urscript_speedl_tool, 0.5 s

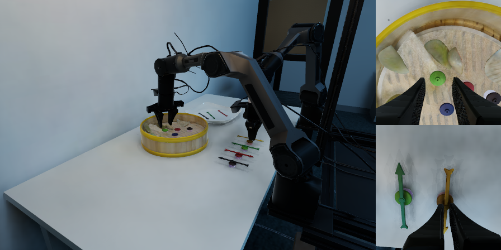R 240 367 771, 0 100 0, 42 0 91, 8. L -89 330 819, -8 99 14, 87 0 49, 34. Camera 399, 0 38 92, 100 0 0

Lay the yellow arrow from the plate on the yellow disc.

speedl(in_tool([0.001, 0.001, 0.003, 0.00, 0.00, 0.00]), a=5) # right
rq_move(246) # right
speedl(in_tool([-0.002, -0.001, 0.020, 0.00, 0.00, 0.00]), a=5) # left
rq_move(169) # left
